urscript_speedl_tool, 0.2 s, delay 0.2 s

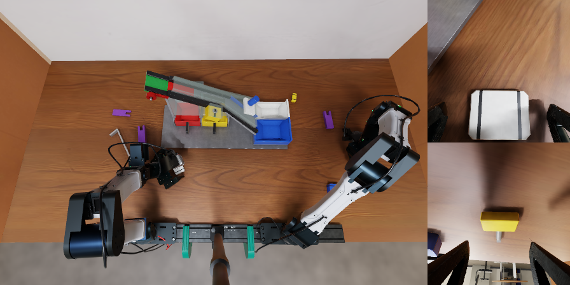R 554 846 206, 12 87 -48, 97 -1 24, 58. L -155 875 197, 57 77 29, 44 1 -90, 95. Camera 891, -1 95 32, 100 1 0

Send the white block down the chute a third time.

speedl(in_tool([0.000, 0.000, 0.000, 0.00, 0.00, 0.00]), a=5) # right
rq_move(97) # right
speedl(in_tool([-0.001, -0.002, -0.001, 0.01, 0.00, -0.01]), a=5) # left
rq_move(12) # left
